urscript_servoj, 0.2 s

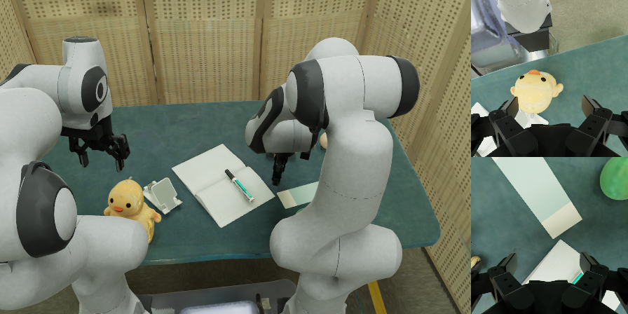R joints -5 5 13 -150 3 157 64, 440 -182 87, 4 5 -100, -97 25 -2, 85. L joints -1 -44 6 -157 6 103 146, 268 287 283, -17 2 -98, 17 99 -1, 85. Camera -497 -57 1077, 71 1 -70, 2 -100 1
servoj([-0.0931, 0.0809, 0.2350, -2.6169, 0.0576, 2.7350, 1.1209]) # right
rq_move(0) # right
servoj([-0.0204, -0.7640, 0.1054, -2.7358, 0.1107, 1.8000, 2.5397]) # left
rq_move(0) # left

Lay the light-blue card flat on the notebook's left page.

servoj([-0.1389, 0.0739, 0.2140, -2.6141, 0.0575, 2.7072, 0.8979]) # right
rq_move(1) # right
servoj([-0.0482, -0.7627, 0.1308, -2.7340, 0.1292, 1.7990, 2.5231]) # left
